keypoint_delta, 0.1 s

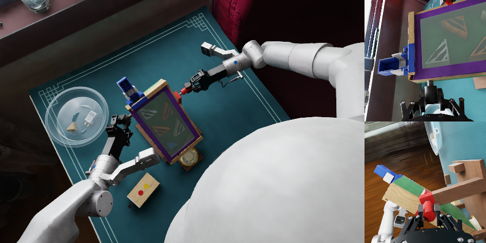R 23 789 334, -90 7 -43, 17 96 -20, 19. L -175 732 197, 17 40 90, 36 82 -44, 21. Camera 916, 0 97 26, 100 0 0

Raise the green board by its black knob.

R497499497502513498497486503 L500500500496491505504509495
